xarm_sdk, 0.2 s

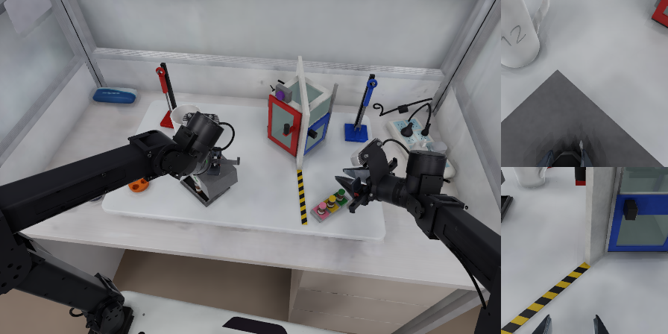R 367 -156 111, 52 73 -43, 81 -58 0, 28. L 346 163 129, 65 3 -76, 6 -100 1, 17. Camera -110 -37 710, 61 13 -78, 18 -98 -2
right.set_servo_cartesian([367.3, -155.9, 111.0, -179.9, -64.4, 54.4])
right.set_gripper_position(269)
left.set_servo_cartesian([346.1, 163.3, 128.9, 179.0, -40.4, 4.1])
left.set_gripper_position(164)

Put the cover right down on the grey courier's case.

right.set_servo_cartesian([367.4, -156.0, 111.0, -179.9, -64.4, 54.3])
right.set_gripper_position(268)
left.set_servo_cartesian([350.8, 177.9, 131.9, 179.7, -41.0, 7.5])
left.set_gripper_position(0)
